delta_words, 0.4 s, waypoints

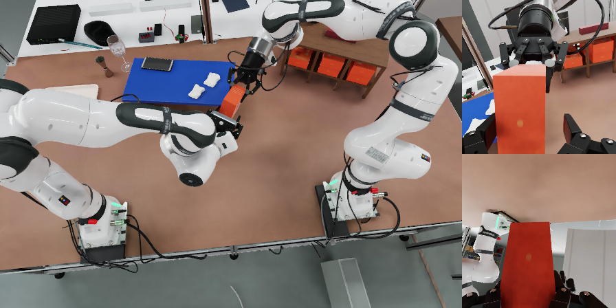R 1 817 635, -46 43 -78, 89 20 -41, 50. L -25 821 564, 30 35 89, 89 22 -39, 78. Camera 1136, -2 90 43, 100 2 0

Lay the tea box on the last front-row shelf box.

R right 23 down 42 away 10 tipnear 16 cw 8 tipright 8 close 39 L left 123 up 25 away 25 tipnear 14 ccw 12 tipleft 17
